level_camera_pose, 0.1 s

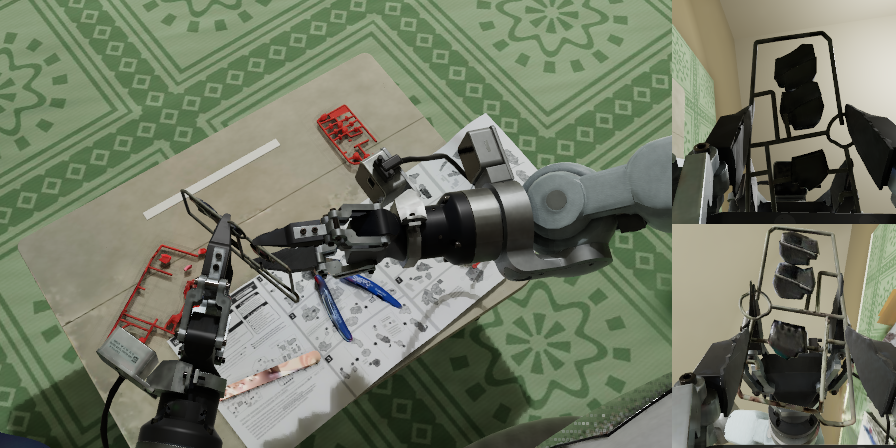R -66 724 341, -98 -10 -19, -13 99 11, 61. L -100 718 355, 16 -11 98, 13 -98 -13, 58. Camera 950, 0 89 45, 100 0 0
R484681335402490481487599511061 L475680339516489598513402487058

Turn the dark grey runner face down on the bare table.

R483681335402489481487599511021 L475680339516489598513402487017
